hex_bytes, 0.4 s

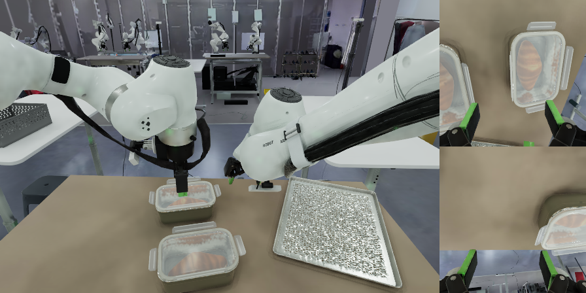R 72 442 661, -19 90 38, -98 -14 -16, 83. L -107 389 580, -6 96 26, -18 -27 95, 83. Camera 573, 0 44 90, 100 1 0

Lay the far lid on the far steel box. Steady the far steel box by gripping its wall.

8008008008008008000167F8805783800800800012
